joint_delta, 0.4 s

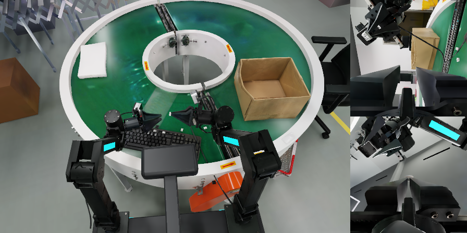R joints 14 99 46 80 -71 60, 329 -14 292, 9 98 16, -82 -1 57, 4. L joints -5 104 46 59 72 -93, 370 51 217, 23 -97 -1, -4 0 -100, 25. Camera -143 -8 961, 57 -1 -82, -6 -100 -3

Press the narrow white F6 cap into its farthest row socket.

R504492500505508502496 L501498498514511499499
